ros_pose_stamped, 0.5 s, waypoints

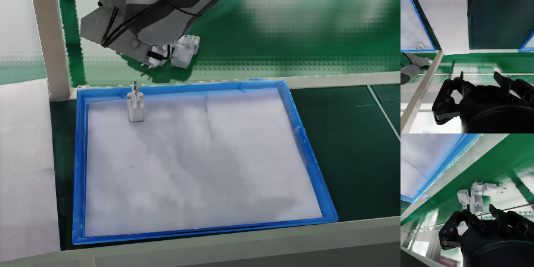R 645 -70 84, 49 -36 -79, 60 80 2, 60. L 352 435 404, 50 0 -87, 1 100 0, 88. Camera -241 30 706, 67 -17 -72, -16 -98 8
right_pose: {position: {x: 0.6452, y: -0.0699, z: 0.0835}, orientation: {x: 0.304, y: 0.897, z: -0.095, w: 0.307}}
right_gripper: {position: 0.0598}
left_pose: {position: {x: 0.3518, y: 0.4352, z: 0.4039}, orientation: {x: 0.003, y: 0.967, z: -0.001, w: 0.256}}
left_gripper: {position: 0.0876}

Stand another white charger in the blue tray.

right_pose: {position: {x: 0.6640, y: -0.0847, z: 0.0521}, orientation: {x: 0.306, y: 0.897, z: -0.100, w: 0.303}}
right_gripper: {position: 0.0595}
